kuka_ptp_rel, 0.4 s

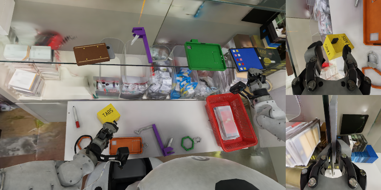R joints 4 -8 -43 -89 -91 44 7, 507 -509 242, 100 2 -5, 5 1 100, 9. L joints 24 -22 43 -125 121 29 -33, 258 157 113, 67 -55 -51, -54 11 -83, 46. Camera 139 197 855, 34 -23 -91, -7 -97 22

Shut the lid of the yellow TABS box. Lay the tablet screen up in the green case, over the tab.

R: PTP_REL {A1 1.16, A2 1.63, A3 0.72, A4 -2.06, A5 -1.34, A6 -2.74, A7 1.63}
R: GRIP(0.0)
L: PTP_REL {A1 -2.15, A2 0.63, A3 -0.59, A4 -1.03, A5 -3.60, A6 -2.65, A7 3.50}
L: GRIP(72.1)
